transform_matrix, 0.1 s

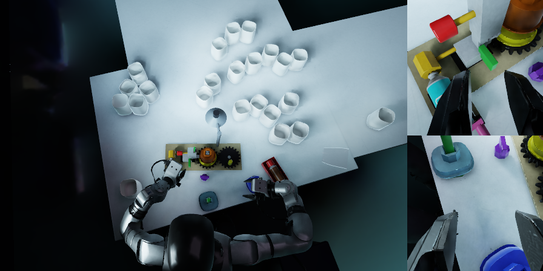R 211 -192 90, 8 80 -60, 99 -11 0, 51. L 299 76 95, 65 -42 -64, -54 -84 0, 30. Camera 77 -22 1150, 33 0 -94, -1 -100 0
right matrix: 0.064 0.994 0.084 0.211 0.592 -0.106 0.799 -0.192 0.803 -0.001 -0.595 0.090; gripper: 0.051
left matrix: 0.532 -0.544 0.648 0.299 -0.349 -0.839 -0.418 0.076 0.772 -0.003 -0.636 0.095; gripper: 0.030

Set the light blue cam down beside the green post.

right matrix: -0.058 0.994 -0.094 0.189 0.542 0.110 0.833 -0.118 0.838 -0.003 -0.545 0.083; gripper: 0.052
left matrix: 0.532 -0.545 0.648 0.299 -0.349 -0.839 -0.418 0.076 0.772 -0.004 -0.636 0.095
